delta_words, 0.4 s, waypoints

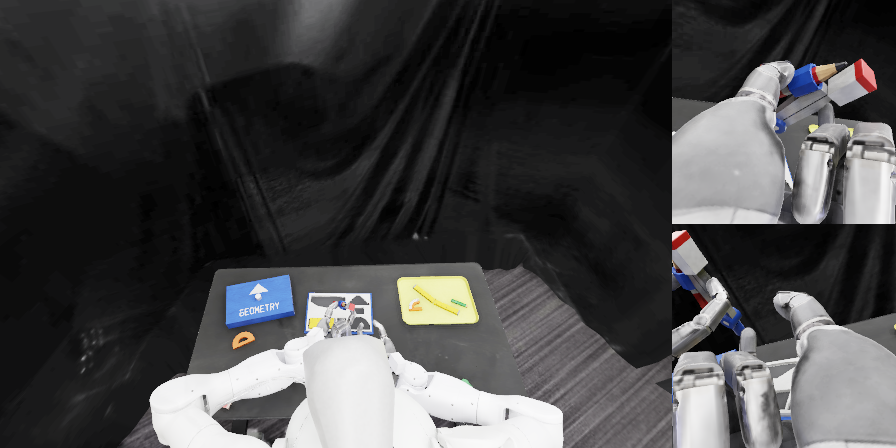R 75 1036 462, -22 -47 85, 92 -39 2, 34, tips -47 -75 199, -44 -116 199, -22 -77 99, -3 -78 93, 16 -85 82. L -6 980 498, 32 -36 88, 90 41 -16, 40, tips -52 68 199, -52 118 198, -28 75 100, -8 77 94, 9 86 86. Camera 1231, -2 75 66, 100 3 0

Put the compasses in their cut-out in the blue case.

R right 11 up 12 near 6 tipnear 5 ccw 4 tipleft 5 open 2t500500500i500500500 L left 1 up 4 tipaway 20 ccw 1 tipleft 27 close 40t500500500r500500500
